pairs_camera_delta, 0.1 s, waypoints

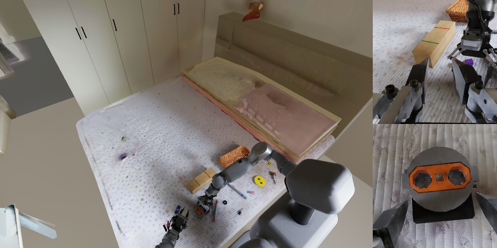R 111 634 1430, -36 84 39, -69 -53 49, 83. L -1 545 1238, 39 -39 84, 88 44 -20, 29. Camera 1495, 0 -69 -73

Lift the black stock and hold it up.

R: position x=+1 y=+1 z=+0 rotation rx=-0.5 ry=+0.4 rz=+0.2 grip=-40 | L: position x=+1 y=+0 z=+1 rotation rx=-0.3 ry=-0.2 rz=+0.0 grip=+1
